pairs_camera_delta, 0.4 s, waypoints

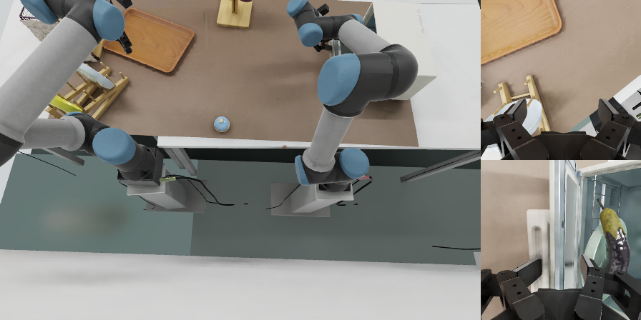R 420 -503 1108, 75 23 62, 66 -19 -73, 50. L -404 -393 853, -3 30 95, 71 68 -19, 85. Camera 1004, 1 -29 -96

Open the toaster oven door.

R: position x=-10 y=+15 z=+44 rotation rx=-0.3 ry=+0.0 rz=+0.1 grip=-1 | L: position x=+0 y=+0 z=+0
